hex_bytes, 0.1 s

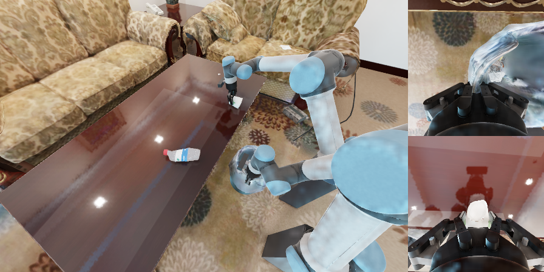R 220 757 899, 24 96 -11, 41 0 91, 59. L 255 844 338, -1 100 0, 51 0 86, 6. Camera 1297, 1 80 60, 100 -1 0

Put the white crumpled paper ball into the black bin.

7DC7F3791800800800C76800800800800800800FFF
